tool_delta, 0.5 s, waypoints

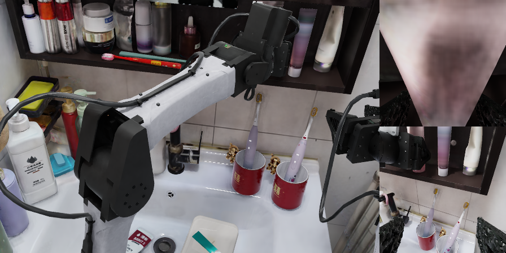R 285 335 506, -22 9 97, 97 -1 23, 72. L 165 320 724, 24 26 94, 97 1 -25, 67. Camera 717, 2 59 81, 100 -3 0

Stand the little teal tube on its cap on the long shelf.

R500500500500500500501 L498502432491503501503
